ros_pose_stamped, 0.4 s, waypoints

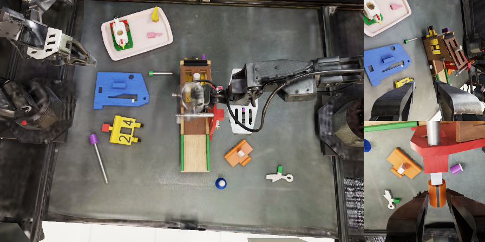R -22 -102 169, -1 -6 -100, 100 -1 -1, 19. L 67 267 243, 7 -66 -75, -22 -74 64, 29. Camera -225 26 863, 25 2 -97, 5 -100 0
right_pose: {position: {x: -0.0217, y: -0.1025, z: 0.1691}, orientation: {x: 0.709, y: 0.704, z: -0.024, w: 0.016}}
right_gripper: {position: 0.0189}
left_pose: {position: {x: 0.0669, y: 0.2666, z: 0.2429}, orientation: {x: 0.930, y: -0.092, z: 0.070, w: 0.349}}
left_gripper: {position: 0.0286}

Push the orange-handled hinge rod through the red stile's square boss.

right_pose: {position: {x: -0.0218, y: -0.0982, z: 0.1675}, orientation: {x: 0.709, y: 0.705, z: -0.023, w: 0.018}}
right_gripper: {position: 0.0005}
left_pose: {position: {x: 0.0690, y: 0.2655, z: 0.2330}, orientation: {x: 0.936, y: -0.090, z: 0.061, w: 0.334}}
left_gripper: {position: 0.0291}
